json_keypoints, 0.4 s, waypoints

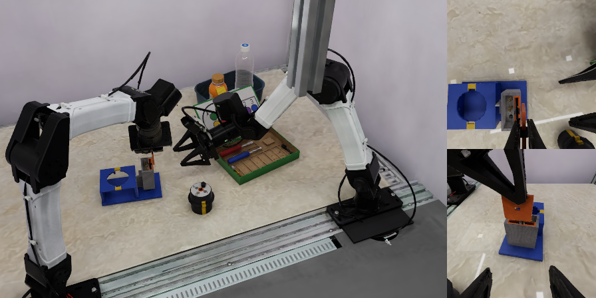R 288 15 89, -1 96 -29, 100 1 0, 62. L 283 92 144, 49 -9 -87, -18 -98 -1, 7. Camera -643 245 909, 72 -27 -64, -36 -93 -1
{"right": {"points": [288.9, -100.0, 124.2, 246.8, 14.3, 89.0, 328.4, 15.2, 88.9]}, "left": {"points": [224.7, 102.7, 247.7, 280.9, 79.3, 143.4, 285.8, 105.5, 143.6]}}

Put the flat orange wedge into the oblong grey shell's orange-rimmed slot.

{"right": {"points": [288.9, -99.9, 124.2, 246.6, 14.3, 89.0, 328.6, 15.2, 89.0]}, "left": {"points": [226.2, 105.8, 242.3, 284.6, 89.4, 138.3, 288.0, 109.1, 139.0]}}
